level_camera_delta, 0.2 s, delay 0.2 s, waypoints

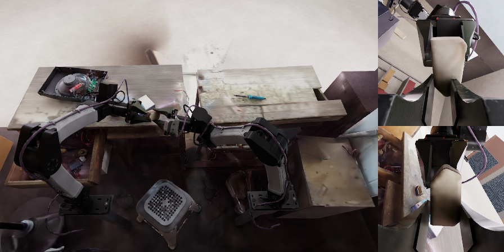R -131 680 480, -98 -15 12, 20 -75 63, 40. L -151 662 457, 98 20 -9, 21 -75 63, 21. Camera 908, 1 85 53, 100 -1 0

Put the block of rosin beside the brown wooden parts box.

R499506504499503498460 L500499501500500501479
